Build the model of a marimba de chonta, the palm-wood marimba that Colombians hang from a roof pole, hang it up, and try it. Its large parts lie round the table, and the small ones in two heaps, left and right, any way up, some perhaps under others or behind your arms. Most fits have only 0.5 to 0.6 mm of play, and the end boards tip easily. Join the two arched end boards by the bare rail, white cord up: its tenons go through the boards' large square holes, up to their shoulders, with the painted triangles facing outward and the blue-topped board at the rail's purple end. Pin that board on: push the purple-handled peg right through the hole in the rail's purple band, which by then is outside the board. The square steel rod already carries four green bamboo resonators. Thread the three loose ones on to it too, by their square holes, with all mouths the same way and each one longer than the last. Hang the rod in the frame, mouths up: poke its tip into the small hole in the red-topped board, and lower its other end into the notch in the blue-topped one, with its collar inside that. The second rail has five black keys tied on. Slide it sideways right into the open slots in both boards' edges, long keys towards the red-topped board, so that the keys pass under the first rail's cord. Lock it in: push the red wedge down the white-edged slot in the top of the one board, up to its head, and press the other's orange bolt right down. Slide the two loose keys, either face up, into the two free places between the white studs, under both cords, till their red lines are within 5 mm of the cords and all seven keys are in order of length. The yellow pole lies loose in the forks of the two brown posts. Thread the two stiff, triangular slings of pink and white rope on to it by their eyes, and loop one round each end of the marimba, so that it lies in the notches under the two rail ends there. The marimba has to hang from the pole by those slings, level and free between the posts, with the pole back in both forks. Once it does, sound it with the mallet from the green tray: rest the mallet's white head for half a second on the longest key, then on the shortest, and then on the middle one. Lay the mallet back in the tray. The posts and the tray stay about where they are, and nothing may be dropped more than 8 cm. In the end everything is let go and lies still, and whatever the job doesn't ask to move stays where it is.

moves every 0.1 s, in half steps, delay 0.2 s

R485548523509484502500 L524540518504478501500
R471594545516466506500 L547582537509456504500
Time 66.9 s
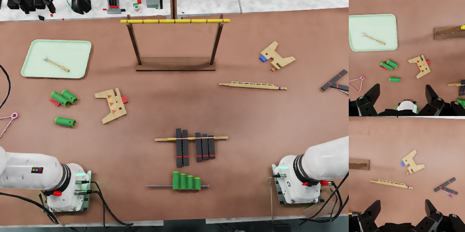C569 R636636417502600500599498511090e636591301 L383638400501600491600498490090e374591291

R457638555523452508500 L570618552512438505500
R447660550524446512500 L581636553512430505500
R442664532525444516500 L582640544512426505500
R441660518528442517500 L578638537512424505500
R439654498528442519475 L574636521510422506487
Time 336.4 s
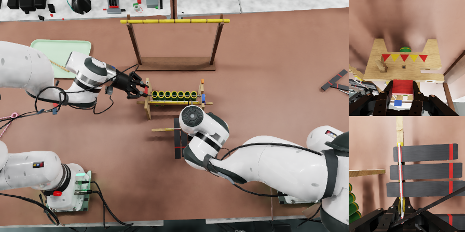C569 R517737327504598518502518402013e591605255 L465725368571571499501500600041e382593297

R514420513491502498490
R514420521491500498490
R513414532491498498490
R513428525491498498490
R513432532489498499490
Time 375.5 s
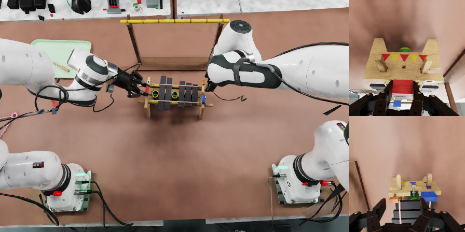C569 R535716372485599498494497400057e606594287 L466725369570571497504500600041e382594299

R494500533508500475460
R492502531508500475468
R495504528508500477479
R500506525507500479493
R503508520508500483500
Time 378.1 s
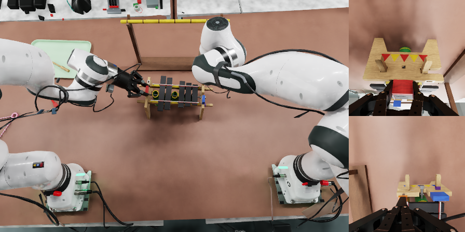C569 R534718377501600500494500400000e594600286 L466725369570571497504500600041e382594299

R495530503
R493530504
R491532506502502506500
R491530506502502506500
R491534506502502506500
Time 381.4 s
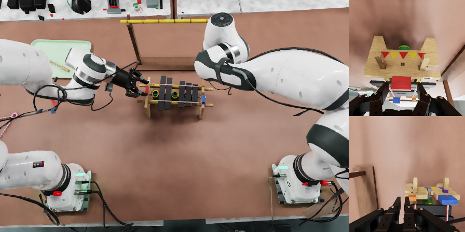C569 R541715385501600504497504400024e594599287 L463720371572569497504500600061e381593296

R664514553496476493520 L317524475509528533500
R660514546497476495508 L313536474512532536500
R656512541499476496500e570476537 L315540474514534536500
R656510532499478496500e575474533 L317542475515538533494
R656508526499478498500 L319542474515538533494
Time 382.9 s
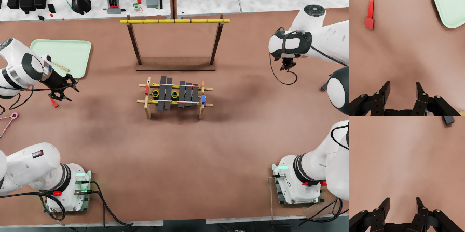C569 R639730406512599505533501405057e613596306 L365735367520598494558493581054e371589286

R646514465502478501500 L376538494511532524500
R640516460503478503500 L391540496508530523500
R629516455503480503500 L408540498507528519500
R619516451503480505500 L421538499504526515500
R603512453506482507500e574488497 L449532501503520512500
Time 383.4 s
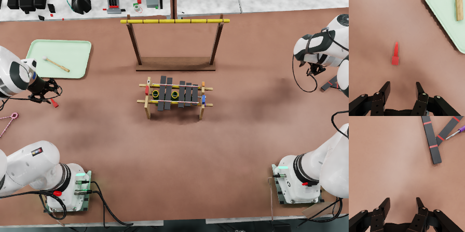C569 R672735398516598506545498410057e622596312 L341738365505600499569498572054e368590286

R592512456506482507500 L470526504502516508500
R575508463506486507500 L485522506502514506500
R564504470506486507500 L491520505501514504500
R550500478508488506500 L491520505501514504500
R541498483507490504500 L491520505501512504500
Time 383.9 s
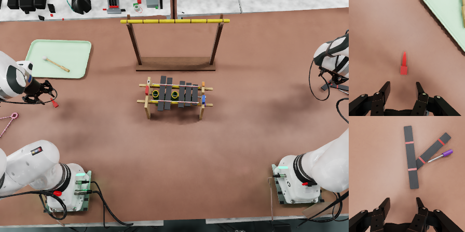C569 R695739388517598507553497415057e630597315 L336739365501600500572499569054e365590288

R519494493505492505500 L492518502499510502500
R500492500505496505500 L496514501498506501500
R488490508505498505500 L499508502
R482488511505498505500 L499500504
R484488509505498505500 L500496506
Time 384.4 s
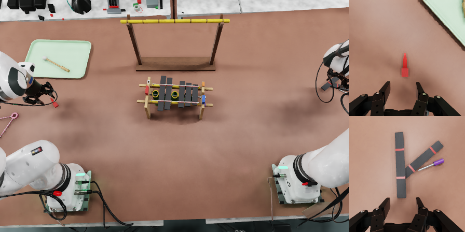C569 R702741385516598509556498417057e635597316 L335743364500600500576500565054e364591290

R486488508505498505500 L500494506
R487488506503498505500 L501496504
R488490503503498505500
R490492501
R493496498
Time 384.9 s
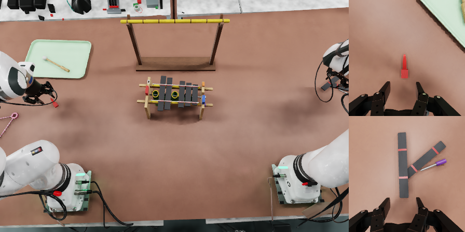C569 R701740387515598510557500418057e635597316 L334742366500600500576500565054e363591290

R497500497
hold
R501504498
hold
hold
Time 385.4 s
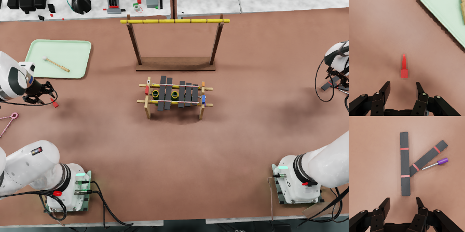C569 R700739386514598512557502418057e636596314 L334742365500600500576500565054e363591290

hold
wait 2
R504502501
R507520504 L500518500
R509534504497500497500 L500534500
R514544507497500495500 L500544500
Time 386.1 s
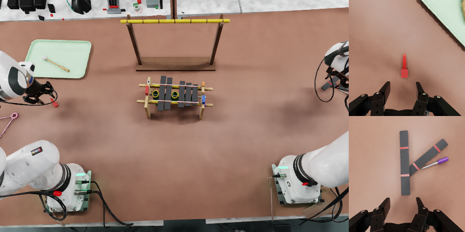C569 R700739386513599511557502418057e636596315 L335742365500600500576500565054e363591291

R519536507496500493500 L499540504
R522534511495500491500 L500540506
R522532513497500490500 L498534509504496501500
R522528513498500492500 L499530511505496503500
R522526513500500492500 L499528511505498503500
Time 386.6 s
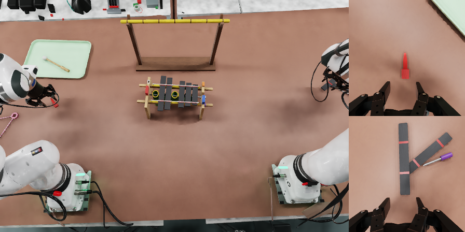C569 R699745385512599509557501418057e636599319 L335748364501600498576500565054e360593295

R522524511500500492500 L499526511
R522524511500500492500 L500526508
R520524511498498492500 L498526509
R519520509498498492500 L500522508
R519514509500500492500 L500516508
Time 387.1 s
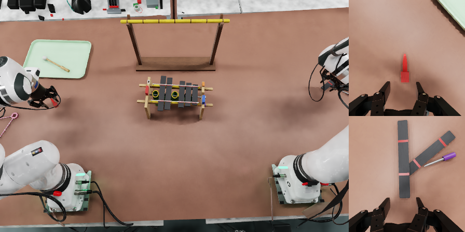C569 R700749386512599508558500418057e636601323 L334752364500600499576501565054e358594298

R517508510500500494500 L501510510
R517506508500500494500 L501506510
R517504508500500494500 L498504509
R515504508500500494500 L500504506
R514504507 L501504502
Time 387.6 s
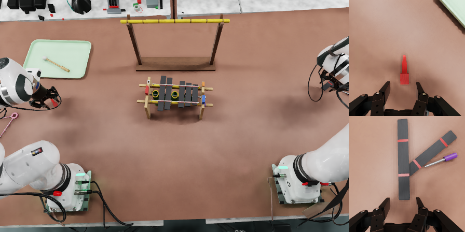C569 R700750386513599508558499419057e636602325 L334753365500600500576500565054e357595299

R509504504
R505504503
hold
hold
R496498501
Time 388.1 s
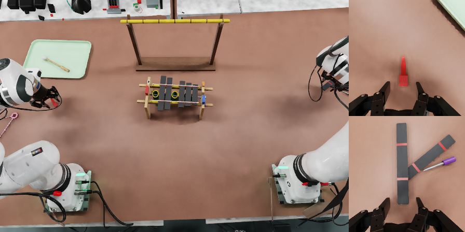C569 R702751387516598508558497419057e636603326 L334754365500600500576500566054e357595300

R496496501
R496498499
R496498499
R496498499
R498498499
R498498499
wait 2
R499506498 L499508498
R499514498 L499516498
R501520498 L501522498
R503520497 L502522499
R509524495 L502524501
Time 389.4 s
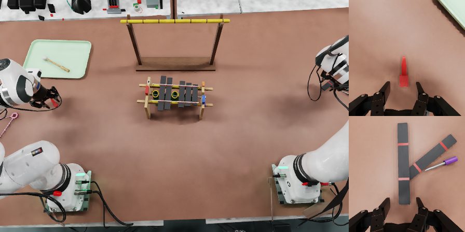C569 R701752388515598509558498418057e635604327 L334755365499600501576500565054e356596300

R511524495 L502524501
R512526497 L501522504
R512526499 L501522504
R511522501 L499518504
R511516503 L500514506
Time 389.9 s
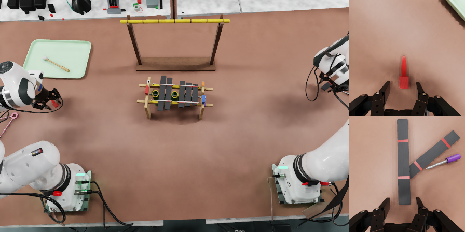C569 R701755387515598508558498418057e636605328 L335758365499600501576500565054e355597303

R512512505 L498510507
R512510505 L498506507
R511508503 L498506507
R511508503 L498504509
R509508502500500500460 L498504509499498498460
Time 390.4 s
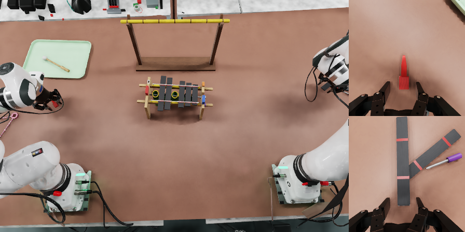C569 R701756387516598508558498419057e637606329 L335759364499600500576500565054e355598304

R507506502500500500460 L498504507499498498460
R502504501500500500460 L499504504499498498460
R501502502500500500460 L501502502499498498464
R498500501500500500473 L500500500500498500480
R498500499500500500473 L501500498500498500481
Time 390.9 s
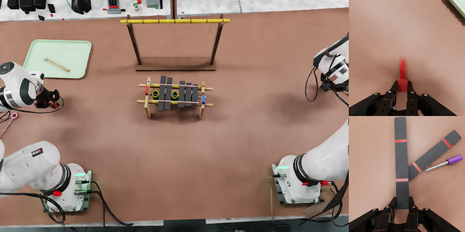C569 R703757387516598508558498419027e638607330 L334760365500600501575500566019e354598304

R498500499500500500473 L501500498500500500481
L501500498500500500481
hold
hold
hold
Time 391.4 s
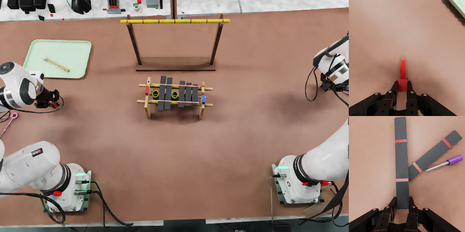C569 R703757387516598508558498419027e637607330 L334760365500600501575500566019e354598304

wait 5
R498464499 L502464499
R498430499 L504430499499500498490
R464398506500496500490 L542402503494496485490
R425380512501494504490 L581380507487492475490
R374382516502492508490 L620380513482490463490
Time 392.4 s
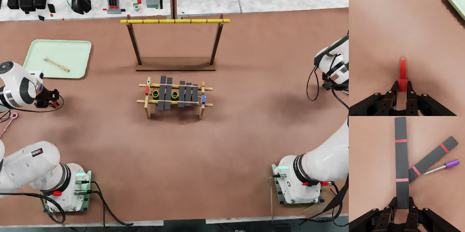C569 R705751389519598508559496419027e635604326 L336757366502600499573499568019e356597302

R344396513501490510490 L641392516480486456490
R331408511499488511490 L652408519479486452490
R332416508499488511490 L657422522478484448490
R346426506499488513490 L660428525480484448490
R382450499499492513490e650470395 L609446520486490462490
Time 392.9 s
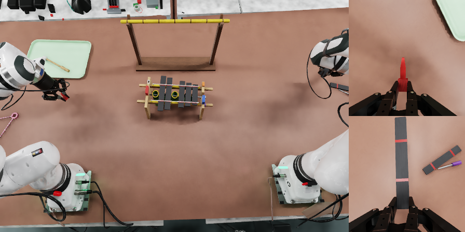C569 R682730397521597511566495425027e631594309 L363739368531594487562490578019e364592295

R380450501500492516490 L610450522484488463490
R371442504500490515490 L625448524480484456490
R358428512501490510490 L651440530476480449490
R354426511502490506490 L663438535475478447490
R358430505502490501490 L667436536473478445490
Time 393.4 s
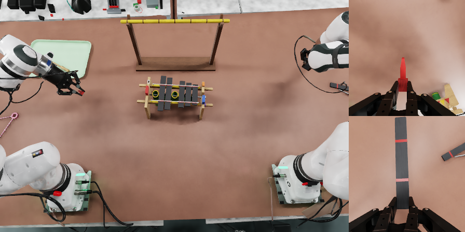C569 R655721399514598512573498431027e645589294 L388729370557580481550484585019e365593297

R362448490503492497490 L667434536473480445490
R363462477503492495490e501496481 L665432536473480445490
R361474467500494494490e488496487 L663432537473480445490
R361482461500494494490 L663430535472478443490
R362488457501496496490 L658430534475480445490
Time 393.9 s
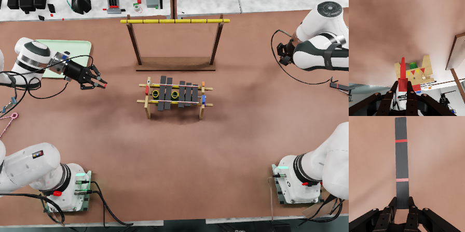C569 R623713399510598515579501439027e648589290 L421719375583552481531485594019e364597305

R360492457499496496490 L652432533475480447490
R357494456499496496490 L639434533478482450490
R357496460498496494490 L629436531479484454490
R356496466500498494490 L612440530483486459490
R356494473500498492490 L599444529486488462490
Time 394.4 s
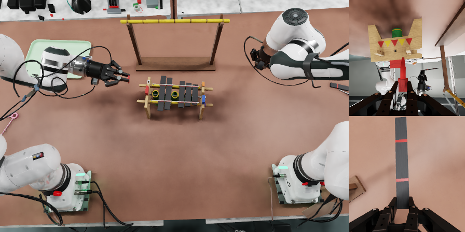C569 R592711390508598516584502446027e641588290 L450709379597520488514494599019e364602314

R356494473502498491490 L578464529489490468490
R356494473501498489490 L561484525493492473490
R358494464502498491490 L537508523497494480490
R359494455502498491490 L518524522502496485490
R366496443502498491490 L508516521505496488490
